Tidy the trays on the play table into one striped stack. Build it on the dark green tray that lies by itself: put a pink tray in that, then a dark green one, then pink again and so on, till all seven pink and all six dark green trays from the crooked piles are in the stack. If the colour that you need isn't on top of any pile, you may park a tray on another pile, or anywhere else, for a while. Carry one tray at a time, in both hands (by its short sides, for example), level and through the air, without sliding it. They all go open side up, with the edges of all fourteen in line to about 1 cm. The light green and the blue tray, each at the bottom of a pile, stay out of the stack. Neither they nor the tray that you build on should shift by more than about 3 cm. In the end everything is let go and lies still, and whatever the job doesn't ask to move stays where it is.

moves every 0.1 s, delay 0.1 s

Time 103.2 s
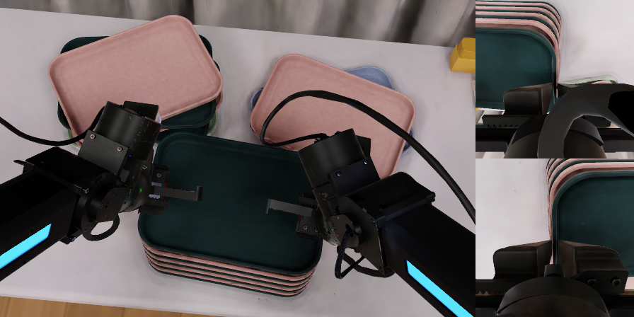C563 R539694328497594535403490521006 L484695338515590542402508518006

R500509500 L500508499
R500506500 L499505499
R500503500 L499502499
hold
R500502499
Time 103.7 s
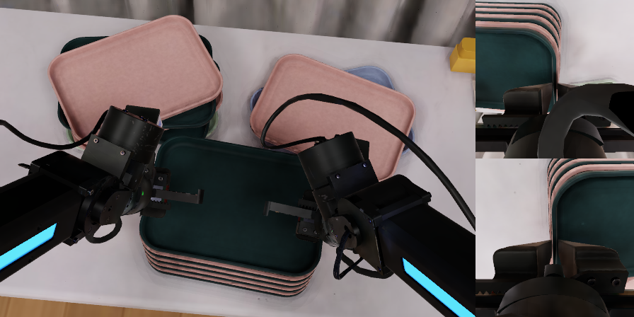C563 R539697328497594535403490520006 L484697338515590542402508517006

L499501499
R500502499 L499501499
L499501499
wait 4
R499500499499500501534 L499500499499500500535
R500500499499500500534 L499500499499500500535
R499493499500501501526 L499494500500500500526
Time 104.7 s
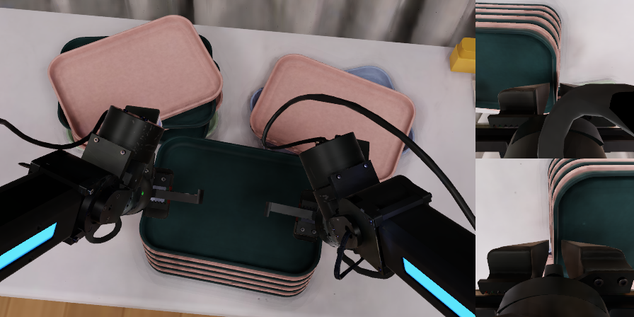C563 R540697328498594534402491520033 L484697338515590540402508517033

R497486501500501501507 L500487501501500500507
R493476510501498502500 L495477506500498500500
R489470518502496502500 L490472510500496500500
R479478536504491502500 L478480519499491500500
R471489549504487502500 L470491526497487500500
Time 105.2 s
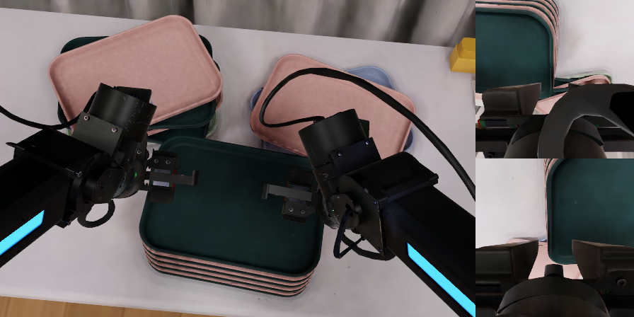C563 R537688335496593536402490515039 L480688343513590542401509512039

R465499559505484502500 L465501532496484499500
R463500564506482503500 L465505532497484499500
R461503566506482503500 L466507533497483499500
R461504566506482503500 L467508534497483499500
R460506564507482503500 L467510534497483499500
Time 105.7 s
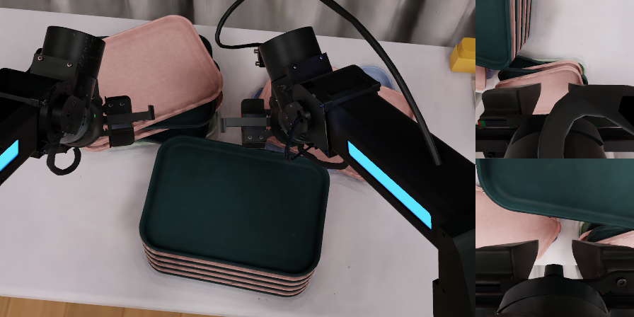C563 R521691365486590541401489489039 L464690360503592539402510485039

R460508563506482503500 L466511534497483500500
R461510558505483503500 L469513532497483500500
R463512553504483502500 L471514530497484500500
R470514541503486502500 L477516523497487500500
R475517530502489502500 L481518518498489501500
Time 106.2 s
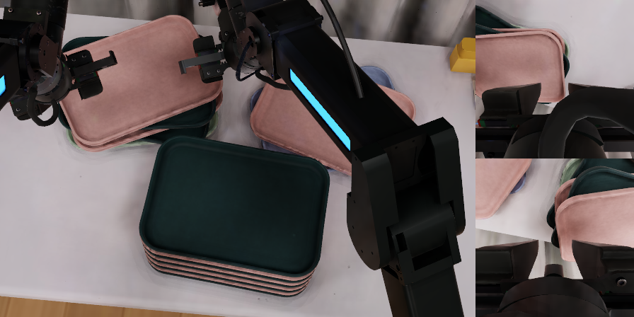C563 R505696394474586545407491465039 L451696376495593535408509462039

R484515516500493502500 L488516510499493501500
R490513507499495502500 L493513506499496501500
R493506502499497502500 L496507504
R494502501 L497503502
R494500500 L498501501
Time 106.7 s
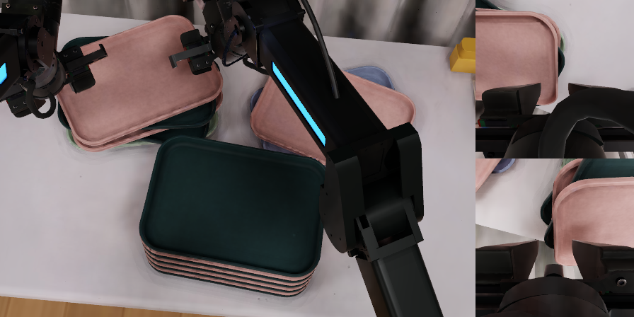C563 R502701398472586543409491459039 L448700378493594533410508457039

R495500500 L498501501
R495501499 L498501501
R495501499 L498501501
R496501500 L498501501
R497500500
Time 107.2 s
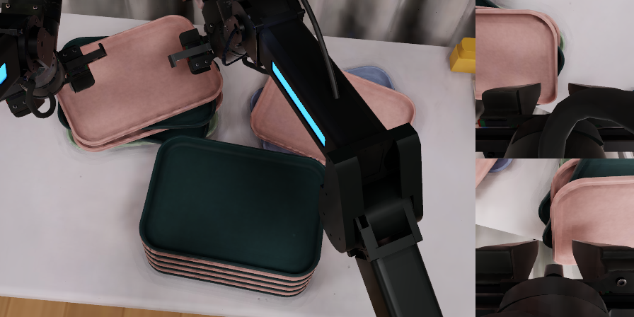C563 R502701398471586543410490458039 L448700379492594533411508456039

R498499500
R498499501
R499499500
hold
hold
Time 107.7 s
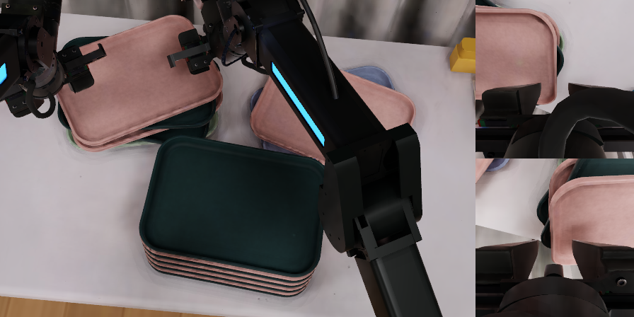C563 R501701398470585543410489458039 L448701379492594533411508456039

hold
hold
R501505501 L501508500
R502511502 L502515500
R502512502 L501516500
R502512501 L501512500
